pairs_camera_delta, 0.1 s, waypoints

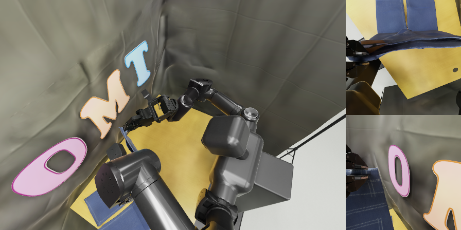R -213 62 764, -86 49 12, 32 35 88, 9. L -82 232 634, 26 23 94, 76 -64 -6, 9. Camera 1309, 0 -57 -82

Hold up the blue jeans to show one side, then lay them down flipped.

R: position x=+10 y=-70 z=-48 rotation rx=-2.7 ry=+0.3 rz=+9.0 grip=-9 | L: position x=-10 y=-48 z=-52 rotation rx=-9.6 ry=-10.1 rz=+14.4 grip=-9
